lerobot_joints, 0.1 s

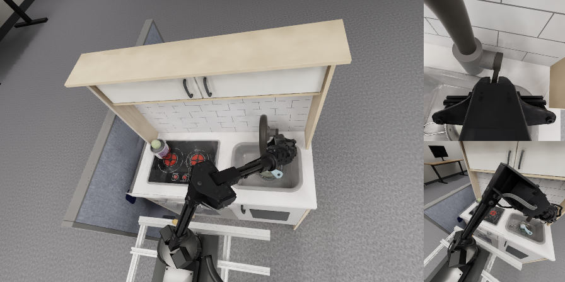R joints -48 38 -1 63 44 -101, 373 -260 48, 67 13 -73, 22 -98 2, 10. Camera 5 -251 746, 44 28 -85, 15 -96 -24
{"j1.pos": -47.6, "j2.pos": 37.9, "j3.pos": -0.6, "j4.pos": 62.7, "j5.pos": 44.3, "j6.pos": -101.4, "grip.pos": 19}

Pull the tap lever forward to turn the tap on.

{"j1.pos": -47.3, "j2.pos": 37.8, "j3.pos": -0.9, "j4.pos": 62.9, "j5.pos": 44.2, "j6.pos": -101.6, "grip.pos": 17}
